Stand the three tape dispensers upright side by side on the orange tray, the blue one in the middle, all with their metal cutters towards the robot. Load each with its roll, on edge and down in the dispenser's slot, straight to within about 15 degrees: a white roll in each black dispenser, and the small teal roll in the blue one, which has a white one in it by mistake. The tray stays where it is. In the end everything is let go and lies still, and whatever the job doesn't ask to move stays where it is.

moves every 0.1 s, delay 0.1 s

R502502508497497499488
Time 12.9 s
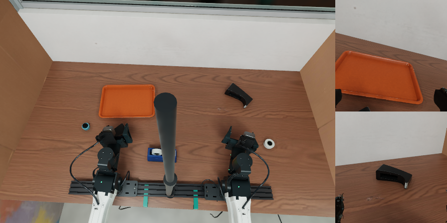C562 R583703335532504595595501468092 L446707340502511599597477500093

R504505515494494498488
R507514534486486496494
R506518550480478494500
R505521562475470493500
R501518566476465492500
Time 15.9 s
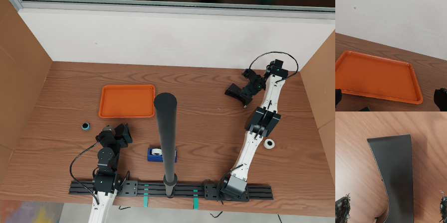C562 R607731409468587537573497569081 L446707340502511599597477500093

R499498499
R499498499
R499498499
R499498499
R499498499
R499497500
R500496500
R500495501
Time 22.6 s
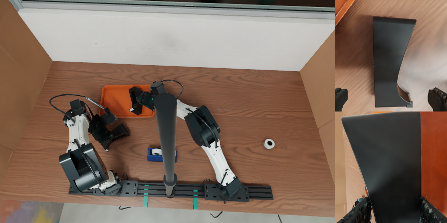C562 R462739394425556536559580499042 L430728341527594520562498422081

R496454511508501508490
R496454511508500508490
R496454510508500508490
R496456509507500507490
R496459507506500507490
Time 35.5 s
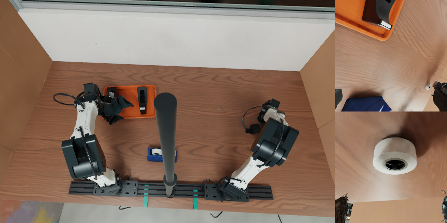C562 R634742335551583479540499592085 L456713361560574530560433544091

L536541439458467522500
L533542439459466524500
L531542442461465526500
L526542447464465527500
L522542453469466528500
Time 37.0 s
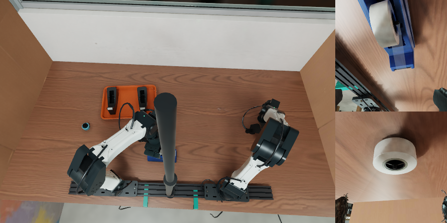C562 R634742335551583479540499592085 L495722319531594485534504594091

L483522505501497515500
L484516504502498512500
L486512503502499510500
L489510502501500507500
L492507500501500505500
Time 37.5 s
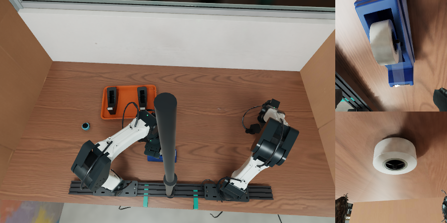C562 R634742335551583479540499592085 L493726321522596485531507595091

L495505499
L498501500
hold
hold
hold
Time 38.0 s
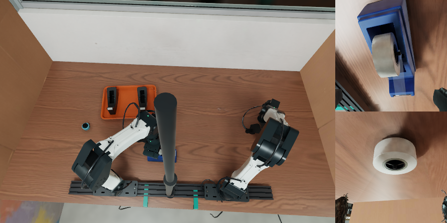C562 R634742335551583479540499592085 L491728321518597486530508595091

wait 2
L503504499500502502500
L505508498500503505500
L507519497499506510500
L508527498500506514500
L507529502501504511500
L505527506503502506500
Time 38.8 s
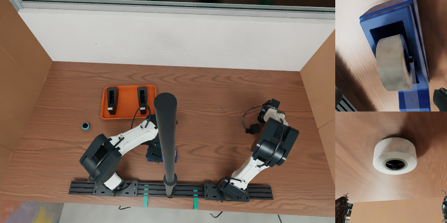C562 R634742335551583479540499592085 L493735317506598482537514592091

L501525506503500503500
L497527501
L496523499
L497517499
L498510500
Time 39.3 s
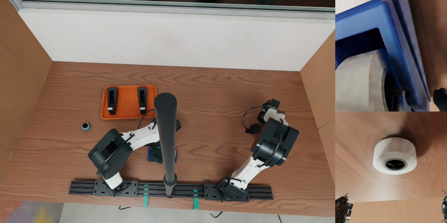C562 R634742335551583479540499592085 L494745319504599485538513592092

L499506500
L499504500
L499503500
L498503500
L499503500
L499503500500499501460
L499502500500499500460
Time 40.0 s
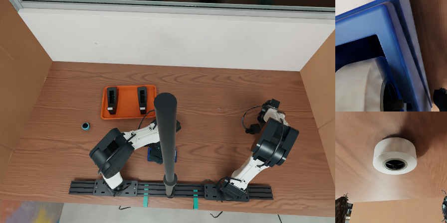C562 R634742335551583479540499592085 L494746319503599485537513592081

L499501500499500500460
L499501497498501500460
L499501497498502500460
L499501497498502500460
L499495497
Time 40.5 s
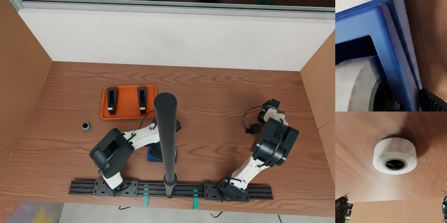C562 R634742335551583479540499592085 L494746320503599487535511593060

L499489497498502500490
L500470498497504499490
L502453499497506497460
L501438517500512494460
L501428537505517489460
L491430555508523487460
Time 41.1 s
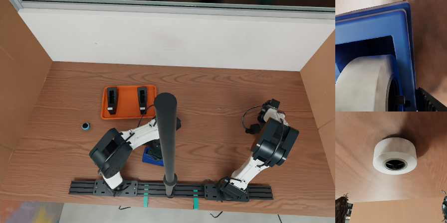C562 R634742335551583479540499592085 L490736318492597478538523589053

L480437562510529489460
L469452567510535493490
L463465570509539496490
L458478572509541498490
L455483571509542499490
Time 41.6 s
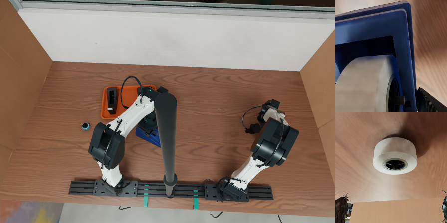C562 R634742335551583479540499592085 L481719341494599484564516575053

L454484571509543500490
L453484571509543501490
L451484571509543502490
L450483570510543502490
L449483571510543502490
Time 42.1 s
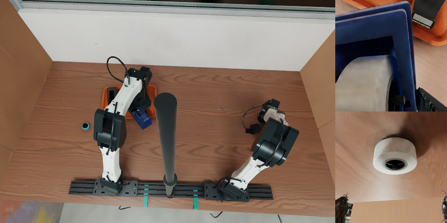C562 R634742335551583479540499592085 L465720369490599493591512540053

L449482571510543503490
L452484567509541503490
L455486561508538504490
L468492541505529503490
L479498526504520502490
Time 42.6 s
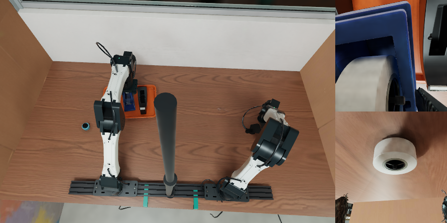C562 R634742335551583479540499592085 L449724394489599502599511498053

L489498513502512501490
L493496510503507500490
L493491510505504500490
L493487510506502500490
L493485508505501500490
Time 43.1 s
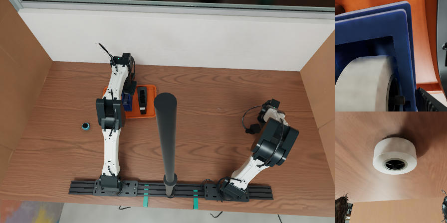C562 R634742335551583479540499592085 L447731397489599499598511485053

L493485507505501500490
L493484507505501500490
L493480507506501500490
L493480507506501500490
L493480507506501500490
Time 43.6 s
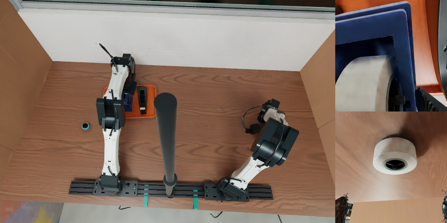C562 R634742335551583479540499592085 L447732397489599498598511485053

L494480507506501500490
L495482506505500500490
L498486504504500500490
L500490503503500500490
L500493500
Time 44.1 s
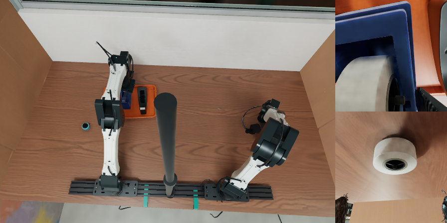C562 R634742335551583479540499592085 L446729399489599502598511485053

L500493500
L500500502501496498490
L499507504501492495490
L499516504499491494490
L499526503497490494490
L501535503495492496490
L503544502492494497490
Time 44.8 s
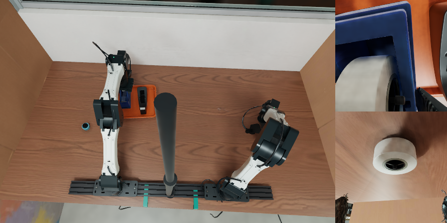C562 R634742335551583479540499592085 L444729399492600502599508490053

L504545500492496498490
L504539499493496498490
L504532498495497498490
L503532496494497498490
L503536494493497498490
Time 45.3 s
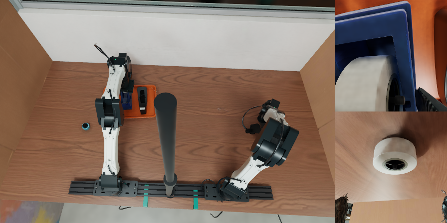C562 R634742335551583479540499592085 L445735402493600501599507493053

L503539490492497499490
L503538490492497499490
L503532489491497499490
L503525491493498499490
L503525492493498499490
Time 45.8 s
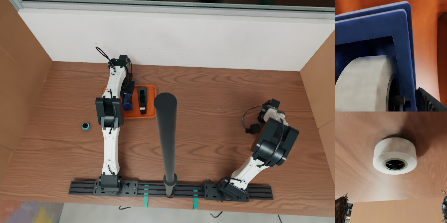C562 R634742335551583479540499592085 L445739402493600500600507493053

L504532489491498498490
L504538487490498498490
L504533488490498498516
L503525490492498499516
L503512493495498499514
L503507494497498499500
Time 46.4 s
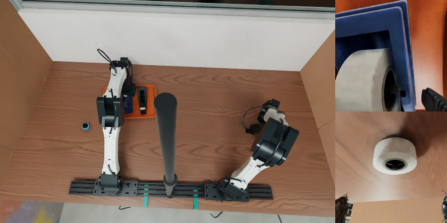C562 R634742335551583479540499592085 L445743400493600496600506493068

L503492495500499499500
L503476496502499499500
L503457498508499499482
L502445504515499499482
L501452507522494498491
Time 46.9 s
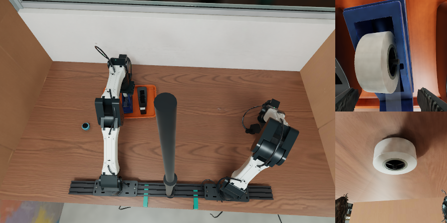C562 R634742335551583479540499592085 L445733400494600502600507494055

L499470505524489496500
L498499498518487495500
L497519493511487494500
L499531490504490494500
L501531490501492495500
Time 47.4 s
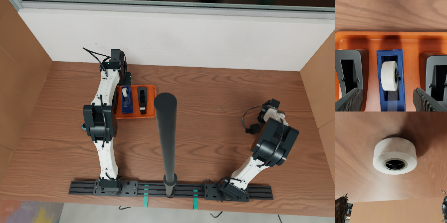C562 R634742335551583479540499592085 L444717407495591540600503506051

L502524490498495496500
L502518491497497497500
L502514492497498497500
L502514492497499498500
L502515492496499498500
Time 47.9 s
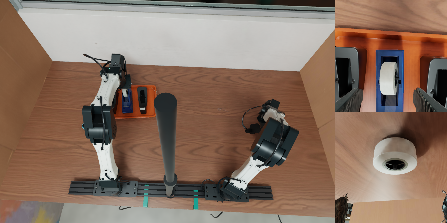C562 R634742335551583479540499592085 L443720406495590542599501511051

L502516492496499498500
L502514494497499498500
L501510496
L501505499
L500502500
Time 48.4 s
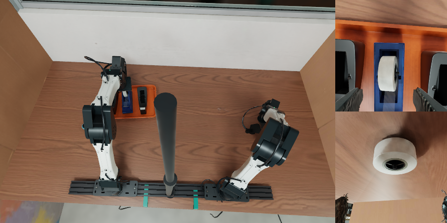C562 R634742335551583479540499592085 L444724404495592540599500511051

hold
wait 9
L499504500500500497493
L499506500500500495493
L497513500501501489500
L497517501502501484500
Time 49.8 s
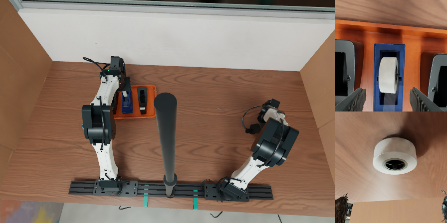C562 R634742335551583479540499592085 L443724405498591541599496512044

L500514498500502486500
L504514498499502490500
L509514500500503493500
L508517499499503495500
L505515497498502496500
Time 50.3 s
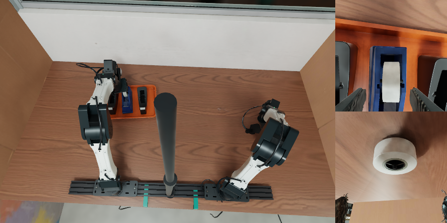C562 R634742335551583479540499592085 L441728405510590543598483512044

L503514498498501497487
L503515499498501498487
L503517499498501499493
L503517498497501499500
L503517497497501499500
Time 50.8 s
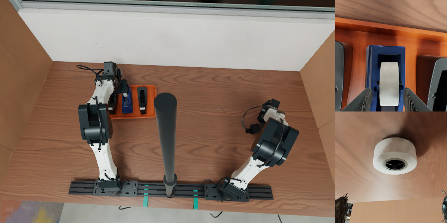C562 R634742335551583479540499592085 L442730406512589544597481511031

L504517498497501499500
L504517498496501499500
L504515498497501499500
L504514498497501499500
L504513498497501499500
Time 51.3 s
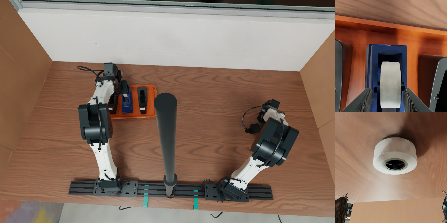C562 R634742335551583479540499592085 L442732405512589544597481511031

L504512498497501499500
L504512498497501499500
L503511498497501499500
L503508499
L502504499
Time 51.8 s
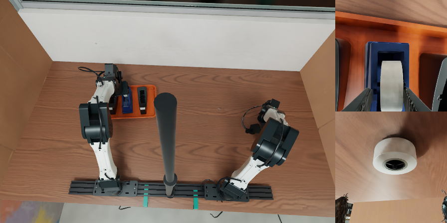C562 R634742335551583479540499592085 L442734405513590542597480512031

hold
hold
hold
L501499500500500501469
L500499500500500501469
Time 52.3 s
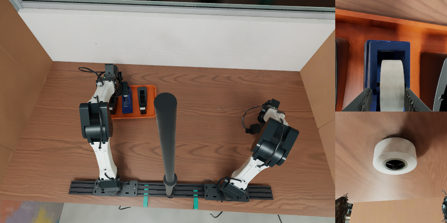C562 R634742335551583479540499592085 L442735405514590542597480511025

L498499500500499501482
L497499500500499501482
L498499500500500501482
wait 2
L498498500
L499496500
L499489500500500503490
L499482501500500504490
L499469503500499512490
L498455508501500518490
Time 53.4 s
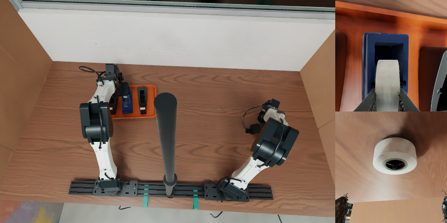C562 R634742335551583479540499592085 L443735403514591538597480512018

L501453510503501517490
L501454515507501513490
L491465510506501507490
L484472506506502504490
L475478503506504501490
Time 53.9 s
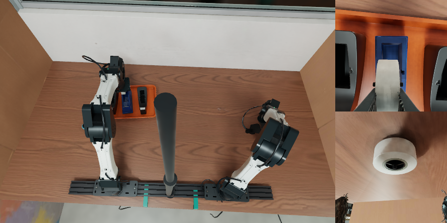C562 R634742335551583479540499592085 L442725403497594534599499512018

L465482499506504500490
L460484496507504499490
L462487494507506498490
L473492494506507498490
L479496496506508497490
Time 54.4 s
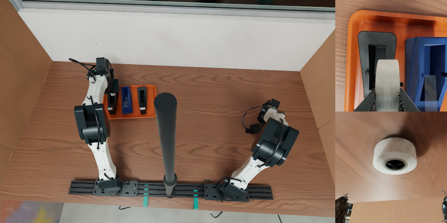C562 R634742335551583479540499592085 L427727401496594534599500512018

L491500499506507498490
L498503501506506498490
L502502502506504498490
L503500502505503498490
L502496502505502498490
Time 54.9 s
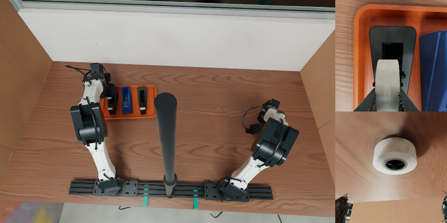C562 R634742335551583479540499592085 L422733400498593535600500508019

L502493503505502498490
L502491503505502498490
L502489504505502498490
L501489504505502498490
L501488504505502498490
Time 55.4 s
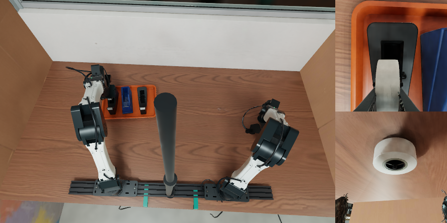C562 R634742335551583479540499592085 L422735399498593536600500507019

L501488504505502498490
L501489502504502498490
L501489502503501499490
L500490502
L500493502
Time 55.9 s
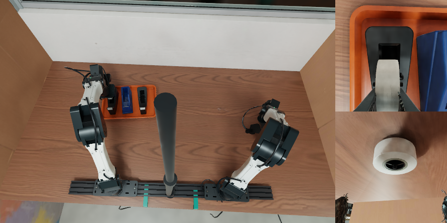C562 R634742335551583479540499592085 L423733400500592538600497506019

L500497501
L499498501
L499498501
L499498501
L499498501
L499498501
L499498501
L499498501
L499498501
L499498501
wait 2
L500498501
L499498501
L499498501
L500498501
L500499501
hold
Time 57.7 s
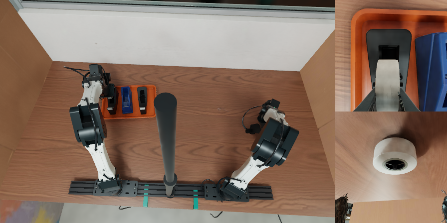C562 R634742335551583479540499592085 L423732400501592539600497505019

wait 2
L500503500500501501490
L500506500
L501508499500501503490
L502511498500502503490
L503512494498502502490
L504514491496502501490
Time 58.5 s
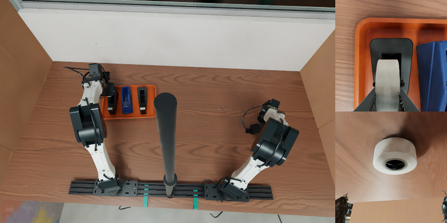C562 R634742335551583479540499592085 L422731402499591542600499505019

L505514491496501500490
L505514491496501500490
L505514491496501500490
L505514491496501500490
L504511494497501500490
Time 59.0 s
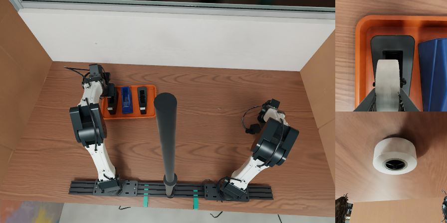C562 R634742335551583478540499592085 L422732401498591542600500505019

L502507497
L502504499
L502503500
L502502500
L502502500
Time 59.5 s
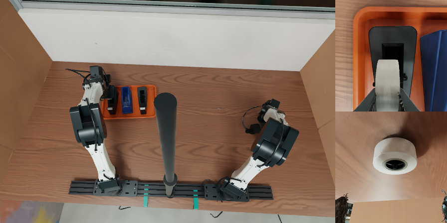C562 R634742335551583478540499592085 L422734400498592540600500505019

L502501500
L502501500
hold
hold
hold
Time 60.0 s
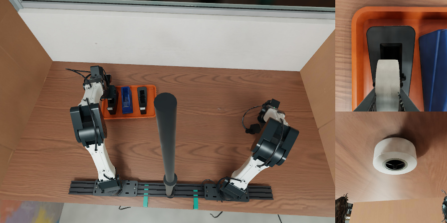C562 R634742335551583478540499592085 L422734400498592540600500504019

hold
L501501501
L502500502
L502500502
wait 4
R500503500500500500491 L499501501
R501506500500500500491 L500502501
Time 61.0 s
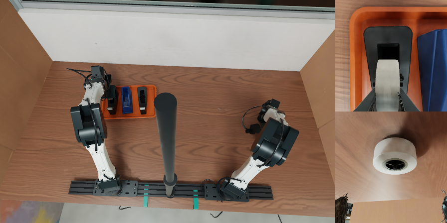C562 R634742335551583478540499592083 L423734400498592540600500504019

R501514499500500501495 L500503501
R502523498 L500504501
R501529495 L500505501
R499529492497500503500 L500505501
R499521492497500503500 L500506501
